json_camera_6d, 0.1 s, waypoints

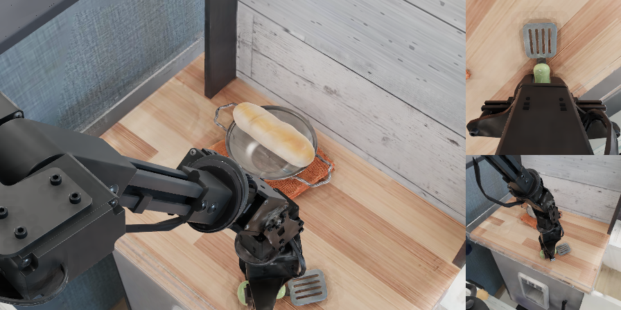R 23 127 650, 2 56 83, 8 82 -56, 21. Camera 624, 0 -57 -82
{"arm": {"position": [0.023, 0.127, 0.650], "rotation": [0.996, -0.077, 0.034, 0.083, 0.822, -0.564], "gripper": 0.021}}

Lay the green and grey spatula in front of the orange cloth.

{"arm": {"position": [0.019, 0.112, 0.632], "rotation": [0.971, -0.200, 0.131, 0.239, 0.797, -0.554], "gripper": 0.000}}
